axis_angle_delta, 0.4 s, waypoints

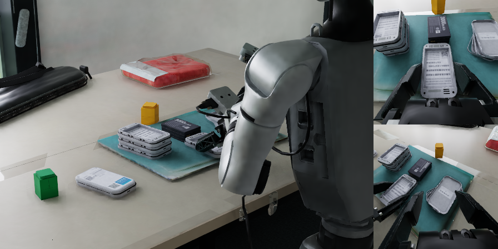R 334 -103 70, 63 48 -61, 59 -81 -2, 63. L 291 8 19, 81 2 -59, 2 -100 -1, 60. Camera -626 849 550, 71 -60 -37, -65 -76 0

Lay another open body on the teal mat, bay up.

right position: 0.0 0.0 0.0
left position: -0.4 -0.5 -0.5; rotation: 0.09 0.11 -0.99 0.8; gripper: 7.5
